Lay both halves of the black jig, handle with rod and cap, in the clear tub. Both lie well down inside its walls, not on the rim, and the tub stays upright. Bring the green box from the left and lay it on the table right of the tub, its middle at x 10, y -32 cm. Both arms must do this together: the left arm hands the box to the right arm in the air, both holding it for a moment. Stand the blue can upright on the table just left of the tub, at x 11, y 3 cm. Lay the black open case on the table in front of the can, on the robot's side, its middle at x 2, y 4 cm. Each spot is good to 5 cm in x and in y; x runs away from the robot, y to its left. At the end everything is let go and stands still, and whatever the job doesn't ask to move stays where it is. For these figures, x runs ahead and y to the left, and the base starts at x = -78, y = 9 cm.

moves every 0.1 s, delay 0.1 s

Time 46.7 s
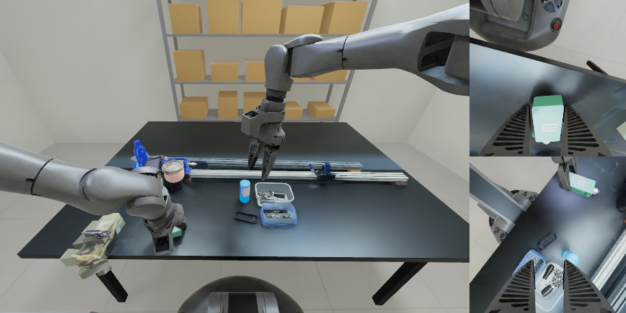C533 R517603378486598490441500581064e584516322 L445647355489591540403499475061e391515301 E500533

R500500500500500500511 L499500501500499500460
R500500500500500500505 L499500500500499500460
L499500500500499500460
hold
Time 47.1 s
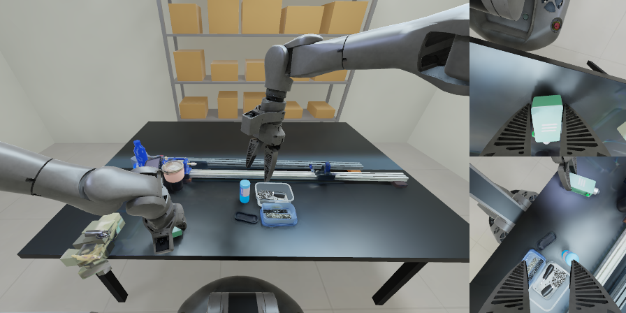C533 R517603378486598490441500581082e584516322 L445647355489591540403500475058e391514301 E500533

hold
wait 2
L501485501500501500490
L504469502500503500490
L526460508498515500490
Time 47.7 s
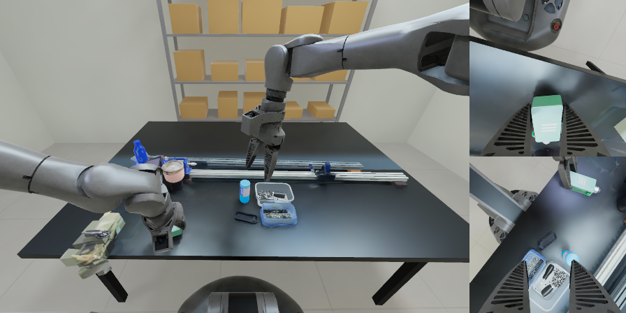C533 R517603378486598490441500581082e584515322 L445644355489591540403499475058e391512300 E500533

Re497486499 L544458512496526500490
Re496482498 L556465516496534500490
R497494504 L559473517497536500490e532465519
R498496503 L560478515498537500490
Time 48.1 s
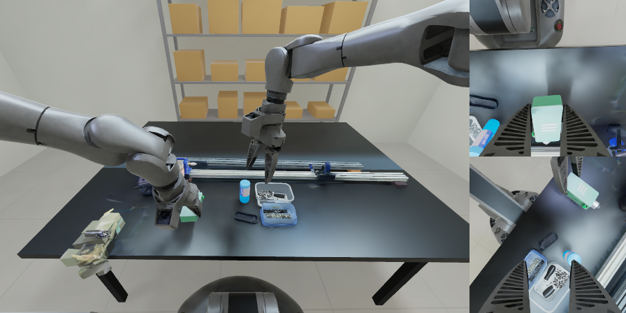C533 R517604377486598489442500581082e583512321 L464630359505593536401500512058e396500301 E500533

L560479514500537500490
Re496487499 L559480513502537500490
Re495484498 L559481511503537499490
R497499503 L548486508503530499490e521499513
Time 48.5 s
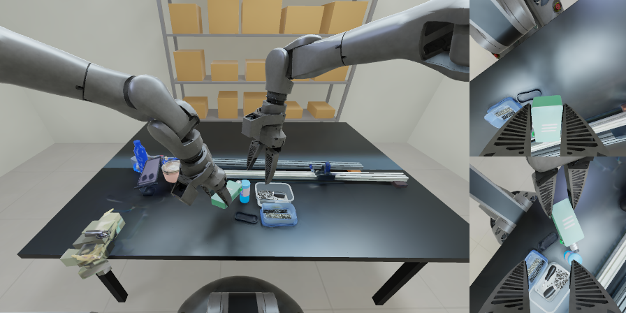C533 R518604377486598489442501581082e583509321 L490620365525592530421502561058e409490308 E500533

R496506501 L537491505503524499490e514503510
R496520498 L518499500501513500490
R496531495 L504502498500504500490
R498529495e495505502 L499502499
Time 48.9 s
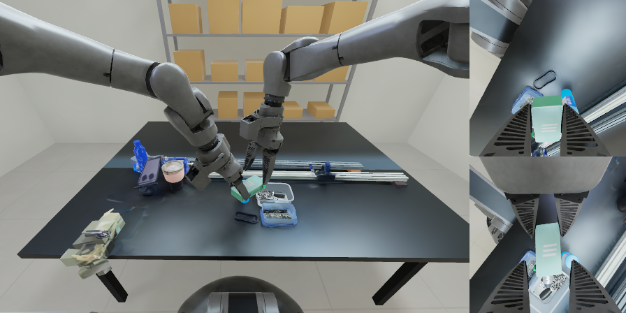C533 R516608378485598491441499581082e582508321 L503616368534590526440500580058e415490312 E500533

R498522496e494501502 L499501499
R496512498
R497508499
R498506499
